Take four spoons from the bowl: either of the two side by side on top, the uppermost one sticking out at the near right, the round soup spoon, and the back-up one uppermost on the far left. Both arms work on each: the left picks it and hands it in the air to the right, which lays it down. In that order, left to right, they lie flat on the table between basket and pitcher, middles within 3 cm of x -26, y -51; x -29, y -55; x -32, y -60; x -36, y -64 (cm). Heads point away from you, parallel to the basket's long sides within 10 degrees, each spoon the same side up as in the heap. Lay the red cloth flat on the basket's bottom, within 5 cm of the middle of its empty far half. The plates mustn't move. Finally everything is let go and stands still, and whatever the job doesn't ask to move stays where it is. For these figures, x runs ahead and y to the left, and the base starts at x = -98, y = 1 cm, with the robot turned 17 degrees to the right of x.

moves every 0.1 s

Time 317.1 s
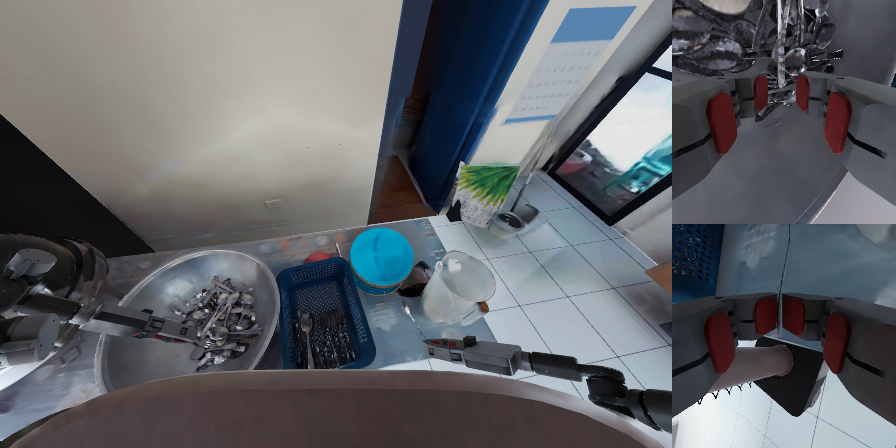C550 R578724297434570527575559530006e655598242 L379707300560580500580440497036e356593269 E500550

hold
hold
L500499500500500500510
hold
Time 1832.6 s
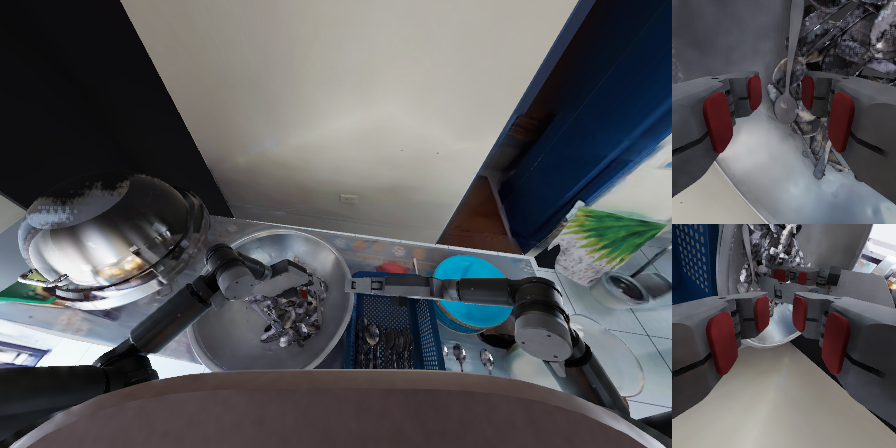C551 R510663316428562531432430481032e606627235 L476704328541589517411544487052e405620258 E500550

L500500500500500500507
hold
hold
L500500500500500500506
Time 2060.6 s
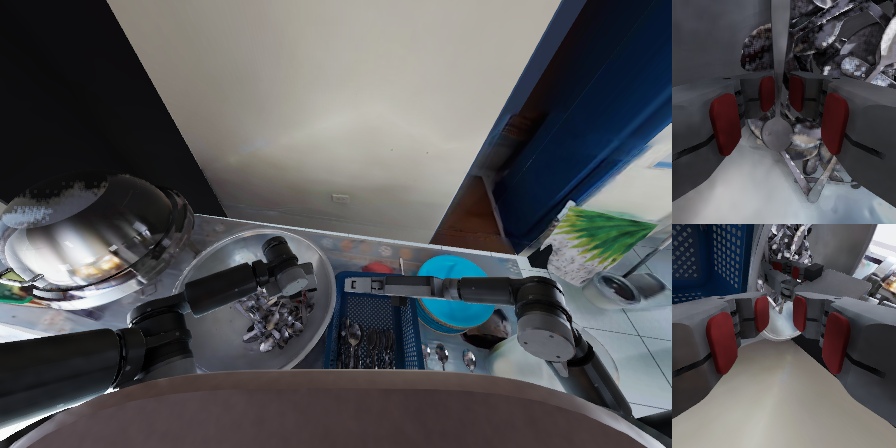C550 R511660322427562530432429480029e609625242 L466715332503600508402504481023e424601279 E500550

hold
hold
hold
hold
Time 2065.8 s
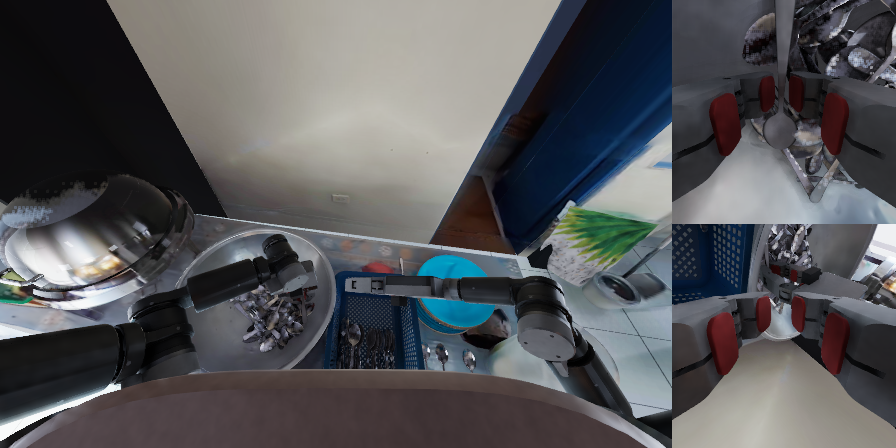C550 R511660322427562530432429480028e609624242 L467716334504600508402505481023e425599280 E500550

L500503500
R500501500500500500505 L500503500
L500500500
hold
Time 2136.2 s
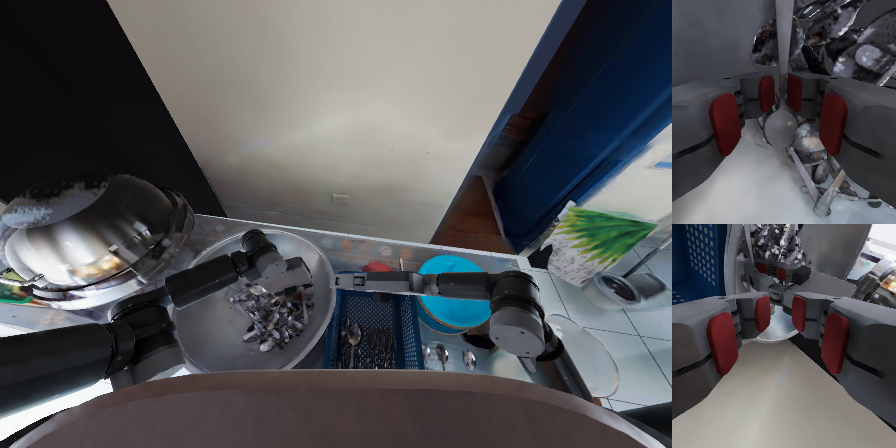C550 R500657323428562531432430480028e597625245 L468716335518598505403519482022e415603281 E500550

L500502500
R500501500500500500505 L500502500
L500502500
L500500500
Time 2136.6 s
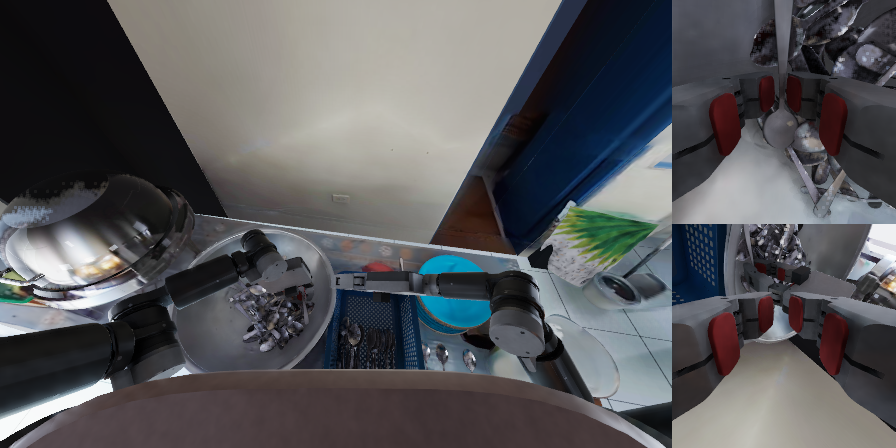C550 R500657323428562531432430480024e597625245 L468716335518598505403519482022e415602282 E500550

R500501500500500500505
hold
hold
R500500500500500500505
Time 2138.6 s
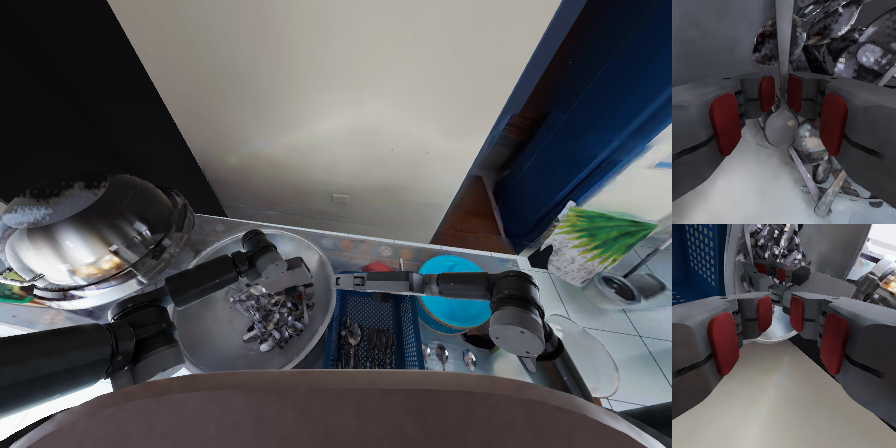C550 R500657323428562530432430480029e597625245 L468716335519598505403519483022e415602281 E500550

R500501500500500500505
hold
hold
R500500500500500500505
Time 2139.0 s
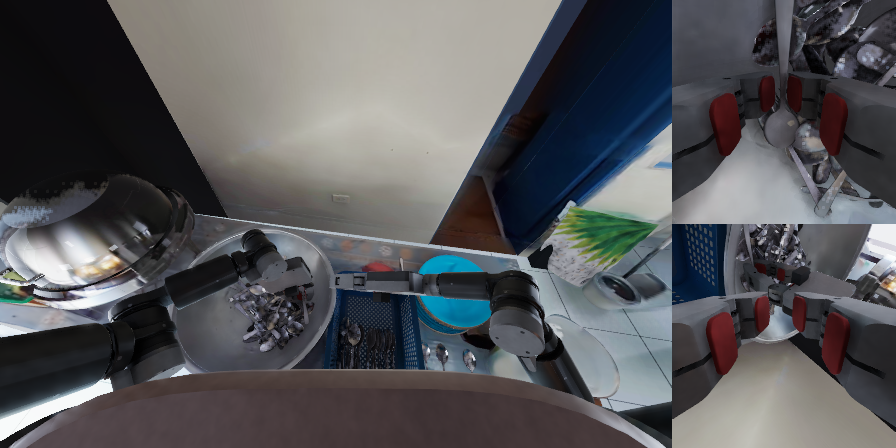C550 R500657323428562530432430480032e597625245 L468716335519598505403519483022e415602281 E500550

hold
hold
hold
hold
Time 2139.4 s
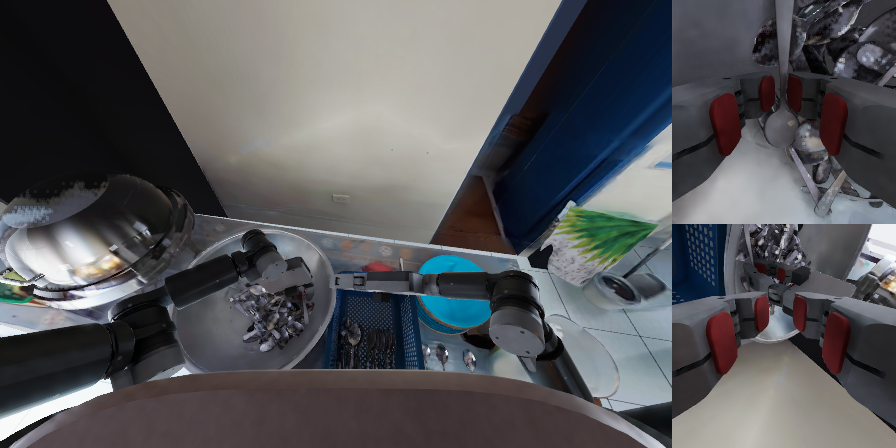C550 R500657323428562530432430480030e597625245 L468716335519598505403519483022e415602281 E500550

hold
hold
R500501500500500500505
hold
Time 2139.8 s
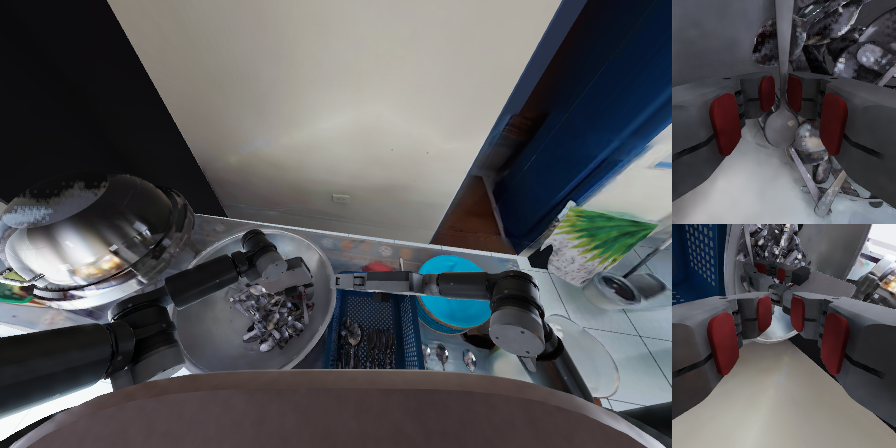C550 R500657323428562530432430480028e597625245 L468716335519598505403519483022e415602281 E500550

hold
R500500500500500500505
hold
hold
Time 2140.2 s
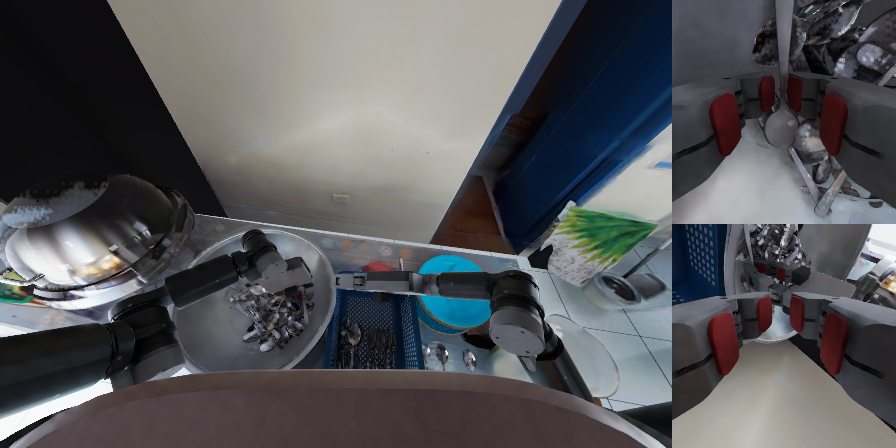C550 R500657323428562530432430480029e597625245 L468716335519598505403519483022e415602281 E500550

R500501500500500500505
hold
hold
hold
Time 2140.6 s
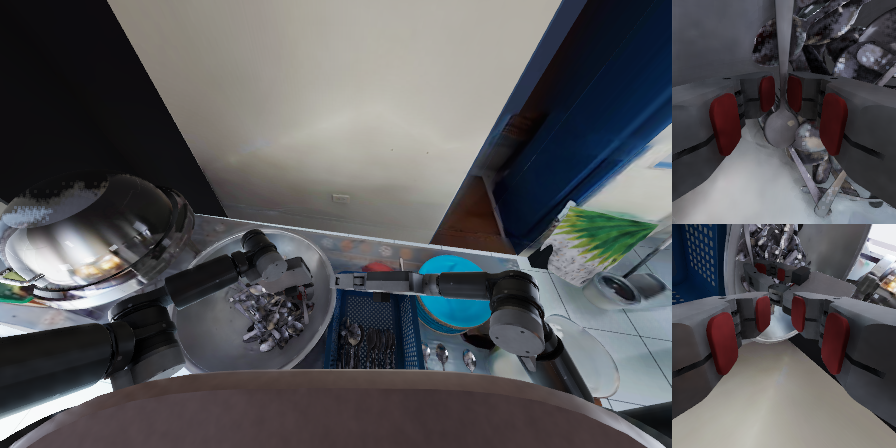C550 R500657323428562530432430480031e597625245 L468716335519598505403519483022e415602281 E500550

hold
hold
hold
R500500500500500500505
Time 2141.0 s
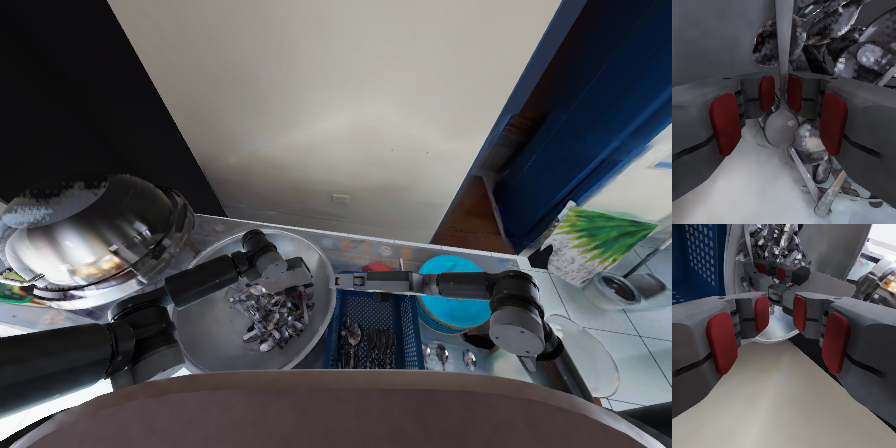C550 R500657323428562530432430480031e597625245 L468716335519598505403519483022e415602281 E500550

hold
hold
R500501500500500500507
hold
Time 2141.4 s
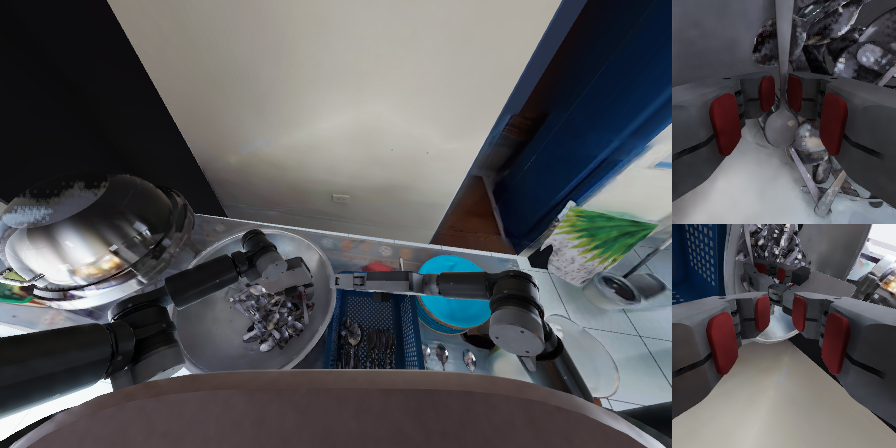C550 R500657323428562530432430480028e597625245 L468716335519598505403519483022e415602281 E500550

hold
R500500500500500500506
hold
hold
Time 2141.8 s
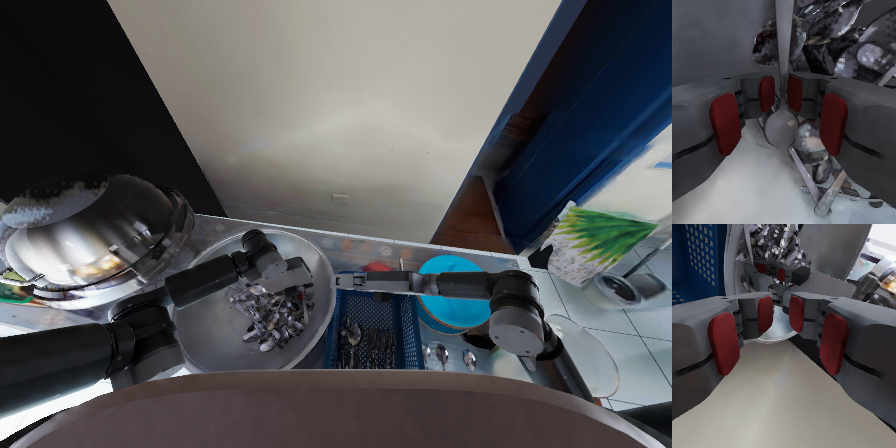C550 R500657323428562530432430480029e597625245 L468716335519598505403519483022e415603281 E500550

hold
L499501500501501499500
L499500501502501497500
L499500501502501498500
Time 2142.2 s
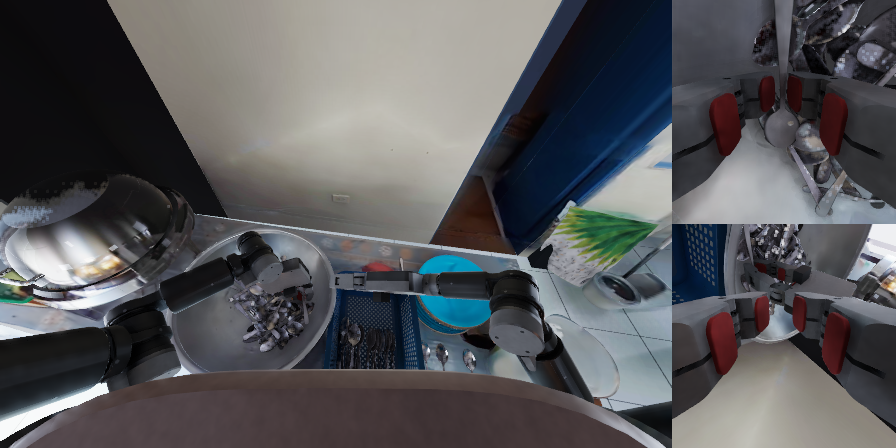C550 R500657323428562530432430480032e597625245 L468716335521598507404522484022e412605280 E500550

L498502500
hold
L500502500500500500494
L500502500500500500493
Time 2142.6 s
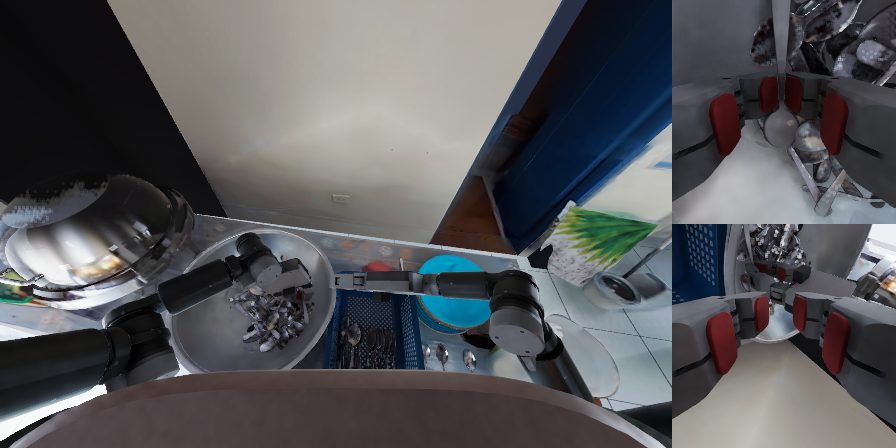C550 R500657323428562530432430480030e597625245 L468716335521598507404522484015e412605280 E500550

hold
hold
R501501500500500500506
L500501500
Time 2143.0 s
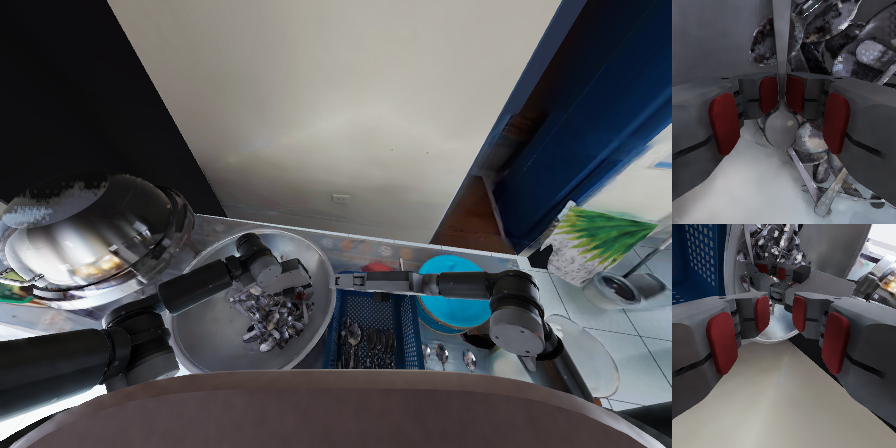C550 R500657323428562530432430480032e597625245 L467716335521598507404522484014e412605280 E500550

L500502500500500500496
R500501500500500500505
L500501500500500500506
L500501500500500500507
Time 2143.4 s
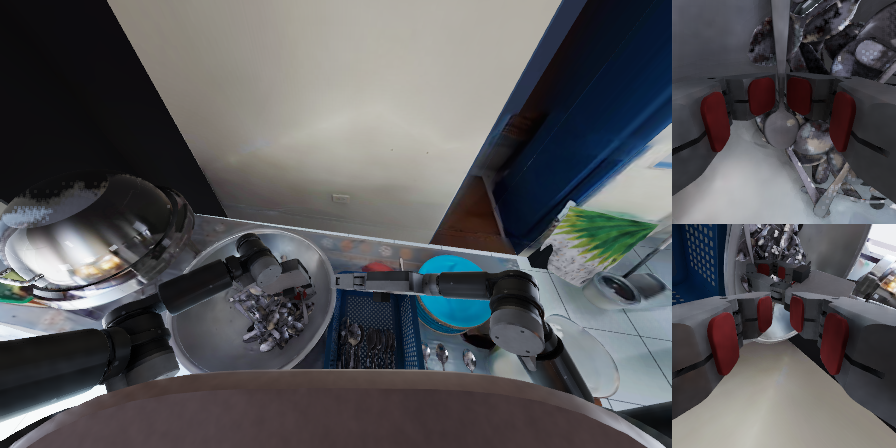C550 R500657323428562530432430480025e597625245 L467717335521598507404522484005e412605279 E500550

L500501500500500500505
R500500500500500500505 L500501500500500500505
hold
hold
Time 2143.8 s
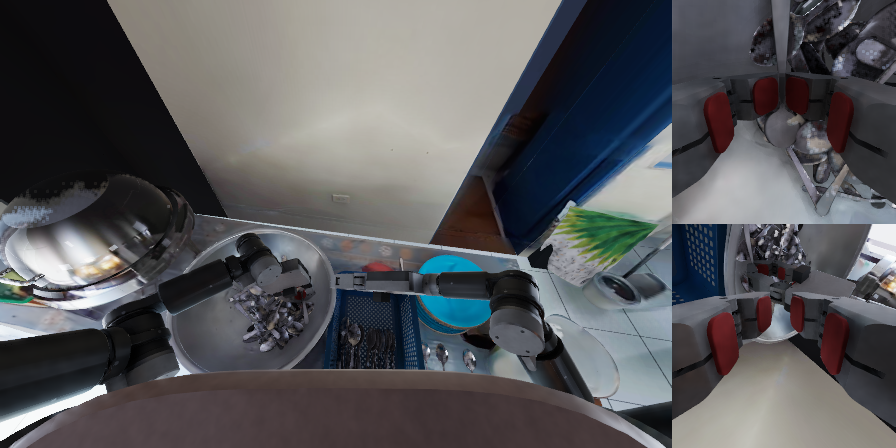C550 R500657323428562530432430480027e597625245 L467716335521598507404522485006e412605280 E500550

R500501500500501500506 L500501500500500500505
L500501500500500500505
hold
R500500500500500500507
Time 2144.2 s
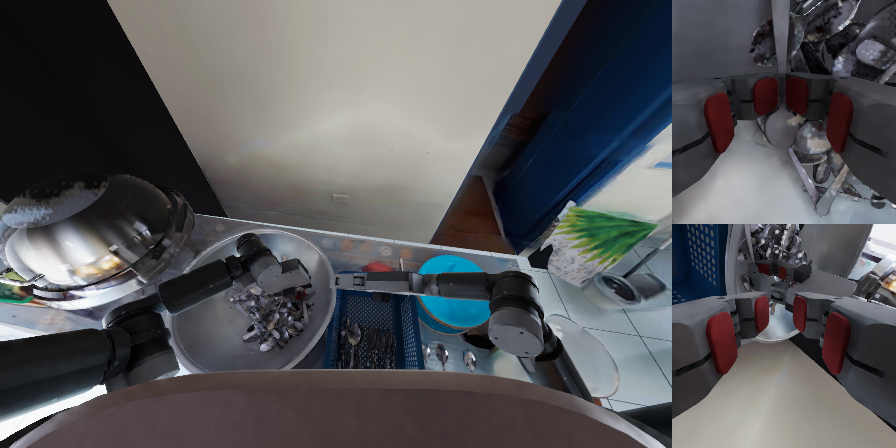C550 R500658323428562531431430480032e597625245 L467716335521598507404522485006e412605279 E500550

L500501500500500500505
L500501500500500500505
R500500500500500500506 L500501500500500500506
L500501500500500500506
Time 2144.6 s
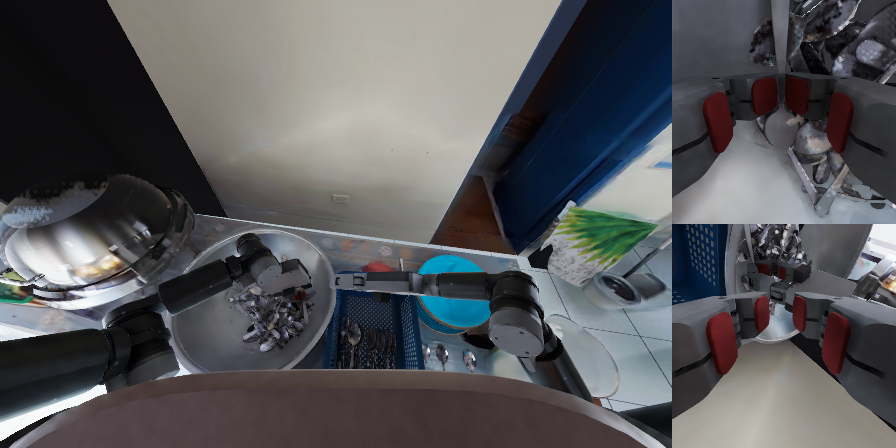C550 R500658323428562531431430480029e597625245 L467717335521598507404522484005e412605279 E500550

L500500500500500500506
L501500500500500500507
R501501500500500500505 L501501500500500500507
L499501501500500500506
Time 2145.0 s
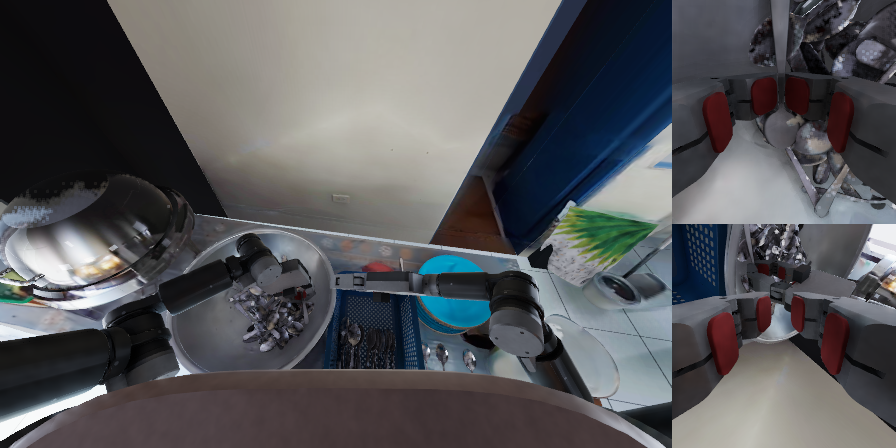C550 R500658323428562531431430480027e597625245 L467717335521598507404522484006e412605279 E500550

L500500500
R500501500500500500506 L500500500500500500506
L500501500500500500507
L500501500500500500506
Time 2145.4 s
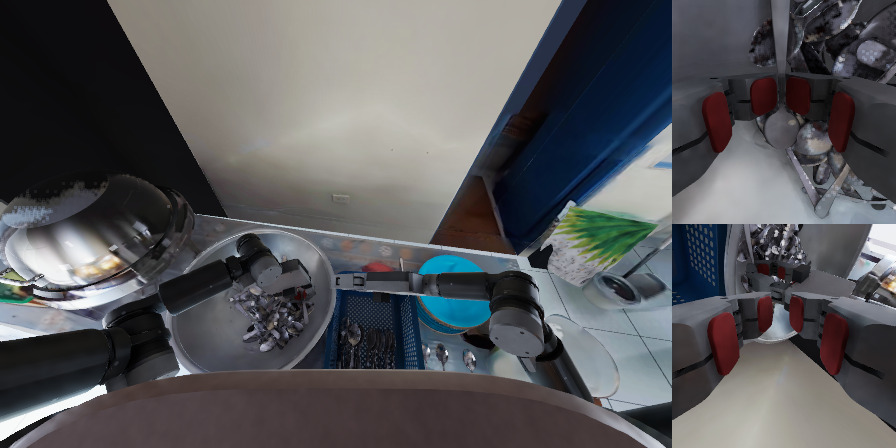C550 R500658323428562531432430480029e597625245 L468717335521597507404522484005e412605279 E500550

R500500500500500500506 L500500500500500500506
L500500500500500500505
L500500500500500500506
R500501500500500500505 L500501500500500500506
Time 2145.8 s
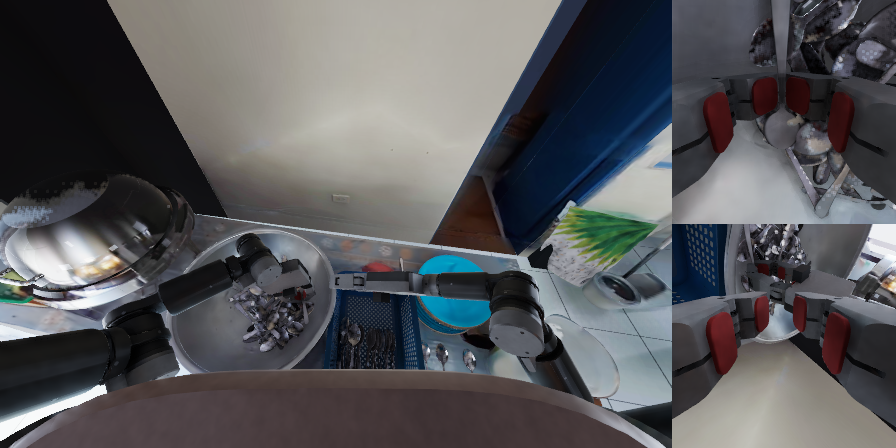C550 R500658323428562531432430480033e597625245 L467717335521598507404522484006e412605279 E500550

L500501500500500500505
L500500500500500500505
L501500500500500500506
R500500500500500500505 L500501500500500500507
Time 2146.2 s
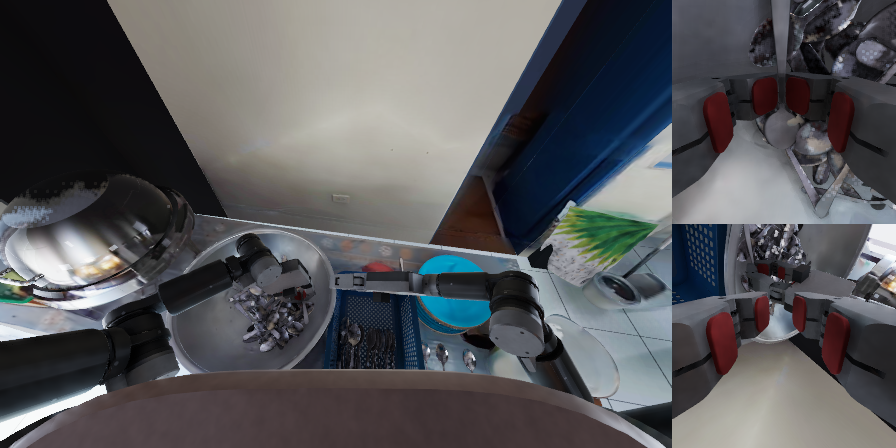C550 R500657323428562531432430480030e597625245 L467717335521598507404522484005e412605279 E500550

L500501500500500500507
L500500500500500500506
R500501500500500500506 L501500500500500500505
L500501500500500500505
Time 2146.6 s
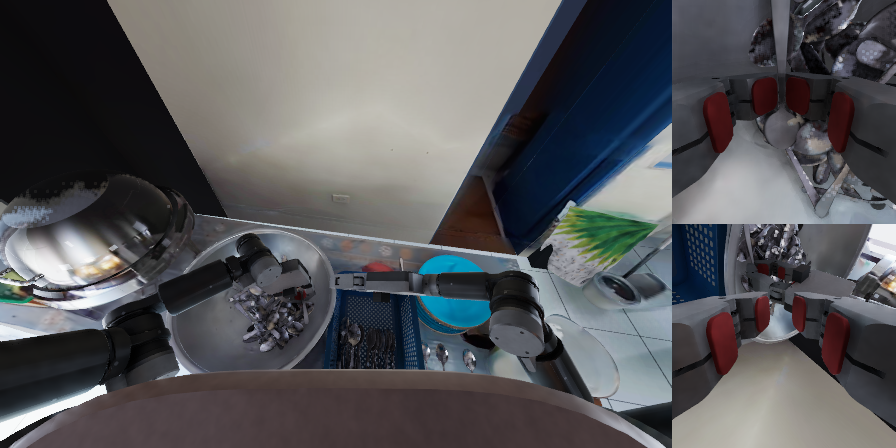C550 R500657323428562531432430480028e597625245 L467717335521598507404522484005e412606279 E500550

L499501500500500500507
R501500500500500500505 L500500501500500500507
hold
L501501500500500500506
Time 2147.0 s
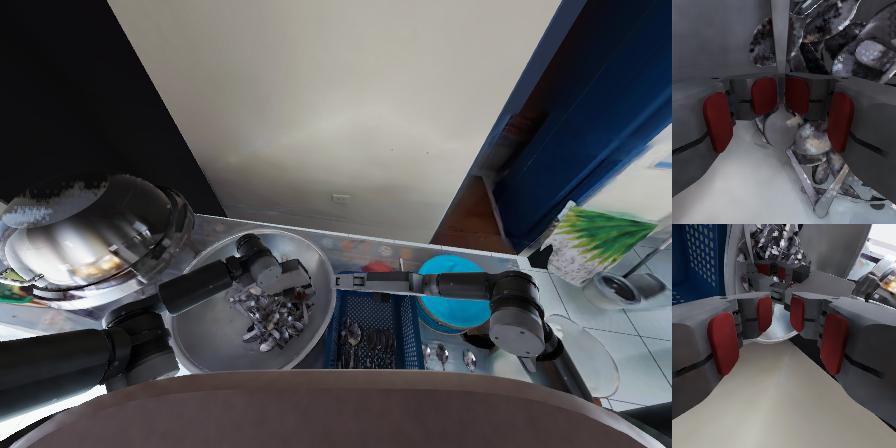C550 R500658323428562530432430480026e597625245 L467717335521598507404522484005e412605279 E500550

L500501500500500500507
L500500500500500500506
L500500500500500500505
L500501500500500500505
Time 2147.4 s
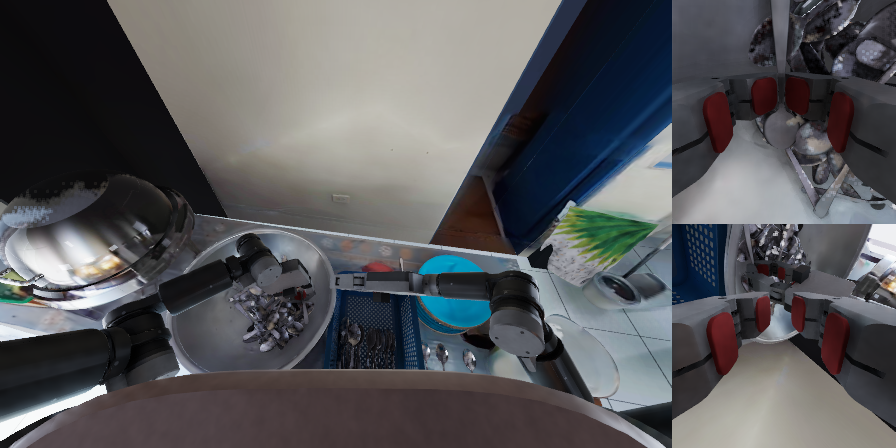C550 R500658323428562530432430480031e597625245 L467717335521598507404522484006e412605279 E500550

L501501500500500500505
L500500500500500500505
L500500500500500500505
R500501500500500500506 L500501500500500500506
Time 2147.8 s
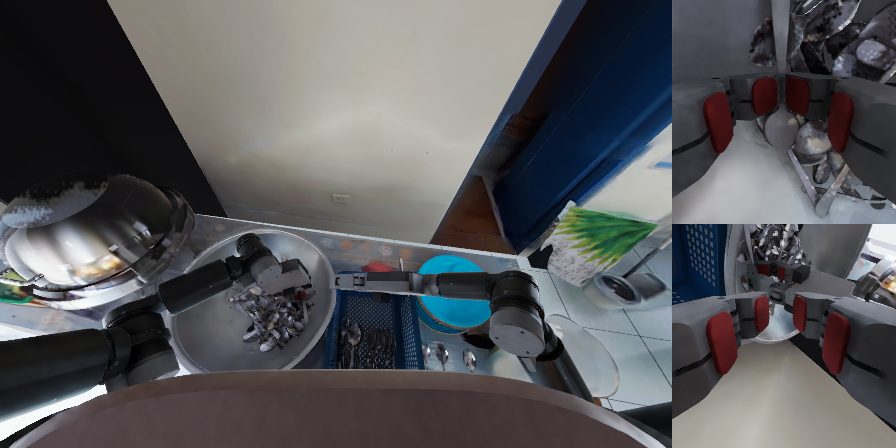C550 R500658323428562530432430480031e597625245 L467717335521598507404522484005e412605279 E500550

L500501500500500500507
L500500500500500500506
R500501500500500500506 L501500500500500500505
L500501500500500500506
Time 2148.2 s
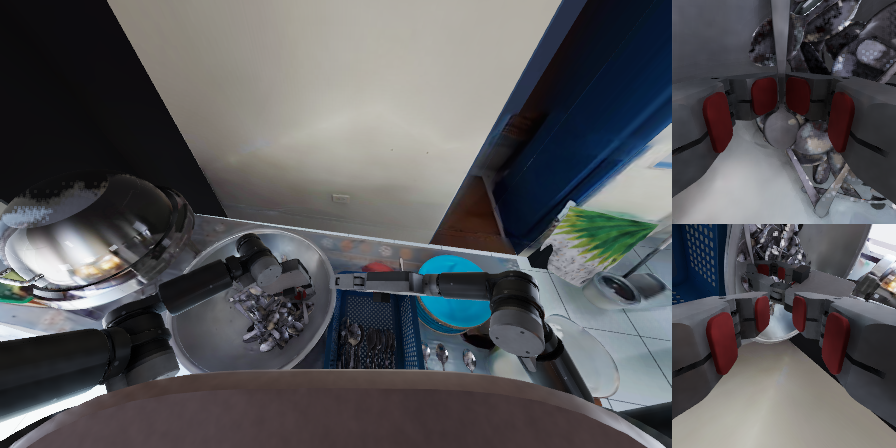C550 R500657323428562530432430480028e597625245 L467717335521598507404522484005e412605279 E500550

L500501500500500500507
L500500500500500500507
L500500500500500500506
hold
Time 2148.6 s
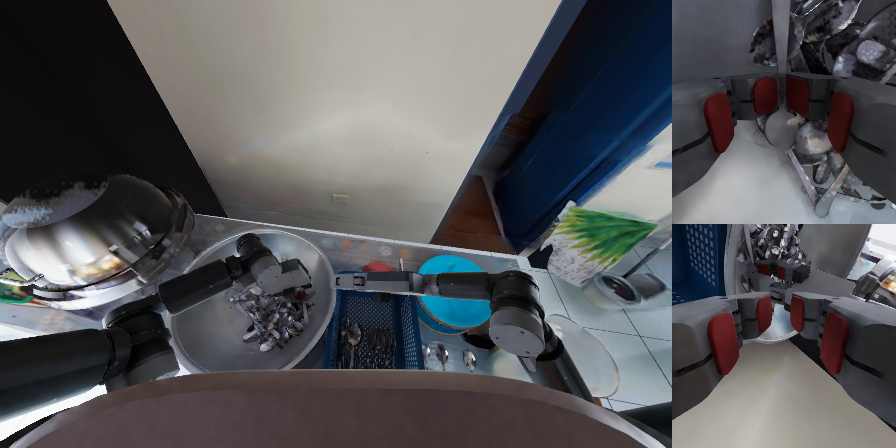C550 R500657323428562530432430480026e597625245 L467717335521598507404522484005e412605279 E500550

L500501500500500500507
R500500500500500500506 L500501500500500500507
hold
L500500500500500500507
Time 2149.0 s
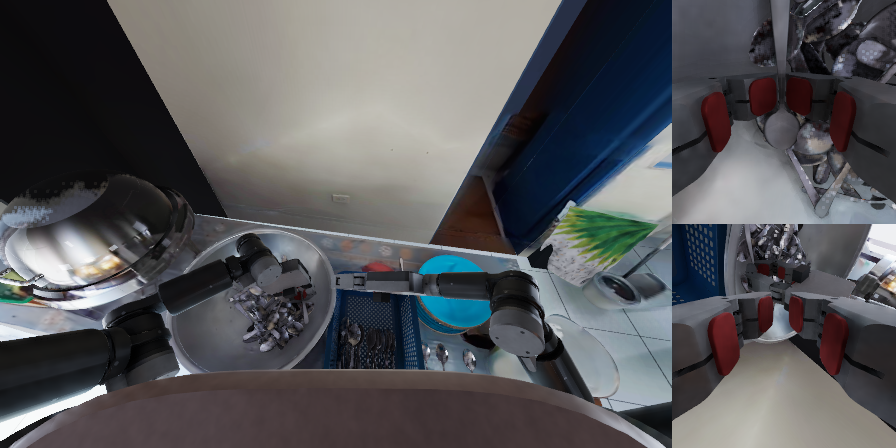C550 R500657323428562530432430480028e597625245 L468717335521598507404522484005e412605279 E500550

R500501500500500500506 L500499500500500500505
L501498500500500500506
L501497499500500500507
R500500500500500500505 L502496498500500500506
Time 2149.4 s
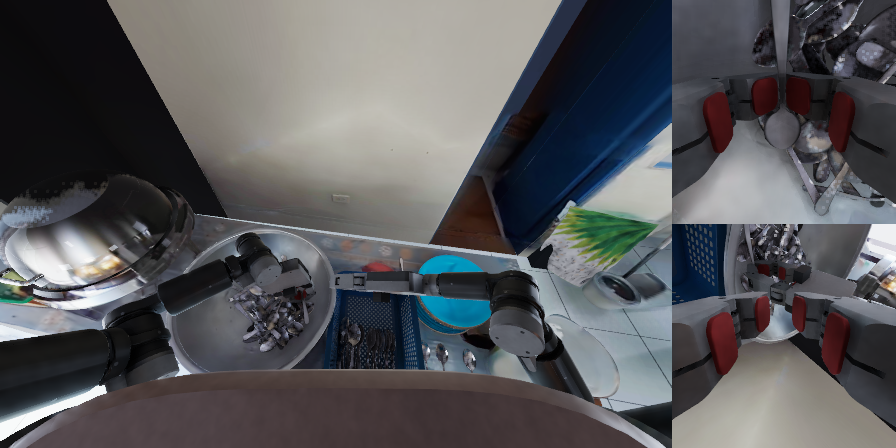C550 R500657323428562530432430480031e597625245 L468716335521597507404522484005e411606279 E500550

L501494497500500500506
L501493498500501500505
L500493499500501500506
R500501500500500500505 L501492500500500500506
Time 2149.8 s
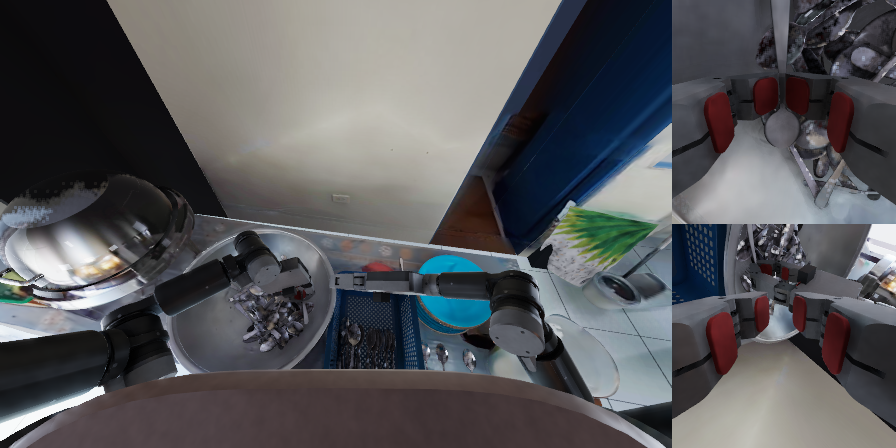C550 R500657323428562530432430480032e597625245 L468713334521598507404522485006e411606279 E500550

L500496500500500500506
L501500500500500499506
R500500500500500500505 L500501500500500500506
L500500500500500500507
